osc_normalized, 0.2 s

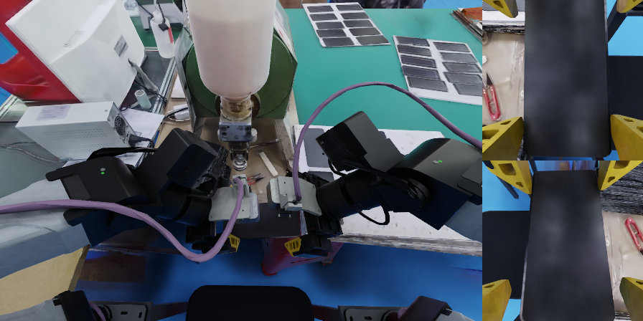R 184 -80 162, -3 58 -81, 100 4 -2, 90. L 182 25 152, 4 -61 -80, -100 -4 -1, 71. Camera 58 5 561, 54 2 -84, 2 -100 -1

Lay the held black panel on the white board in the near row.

[0.001, 0.001, 0.003, 0.000, 0.000, 0.000, -0.94, 0.000, 0.000, 0.000, 0.000, 0.000, 0.000, -0.36]
